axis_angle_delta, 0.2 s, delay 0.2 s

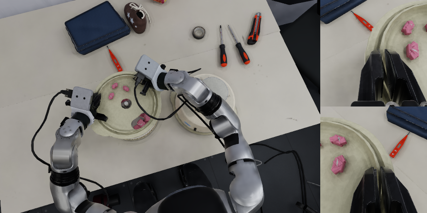R 412 20 168, 54 64 -55, 76 -65 -1, 7. L 388 152 171, 70 -44 -56, -52 -86 2, 6. Camera 138 30 831, 24 -7 -97, -30 -95 0

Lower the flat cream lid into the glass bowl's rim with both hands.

right position: 0.1 0.1 -1.1; rotation: -0.43 -0.69 -0.58 0.6; gripper: 0.0
left position: -0.1 -0.1 -1.3; rotation: 0.85 0.51 -0.12 0.3; gripper: 0.0
